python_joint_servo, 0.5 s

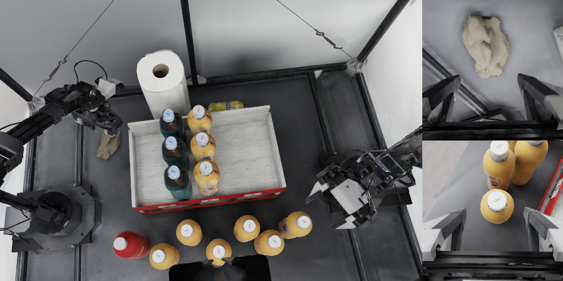R joints 29 -54 46 -1 57 2, -109 -262 265, -31 57 -76, 89 46 -1, 70. L joints 59 2 28 0 71 -1, 248 316 90, -17 11 -98, -49 -87 -1, 69. Camera -180 -4 1062, 34 -2 -94, -12 -99 -2
right.servo_j([0.500, -0.936, 0.805, -0.016, 0.994, 0.027])
right.gripper.move(0.070)
left.servo_j([1.025, 0.035, 0.497, 0.006, 1.234, -0.021])
left.gripper.move(0.069)

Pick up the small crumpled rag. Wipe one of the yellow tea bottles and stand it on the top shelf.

right.servo_j([0.505, -0.939, 0.801, -0.017, 0.998, 0.024])
left.servo_j([1.023, 0.036, 0.507, -0.002, 1.219, -0.029])
